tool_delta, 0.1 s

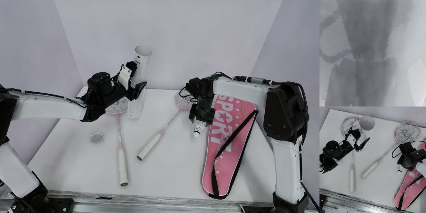R 203 566 533, 7 99 16, -93 1 37, 57. L -81 373 594, 61 1 80, 77 26 -59, 64. Camera 670, 2 66 75, 100 -2 0

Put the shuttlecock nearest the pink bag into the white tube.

R501497487500500500499 L500500500500500500493
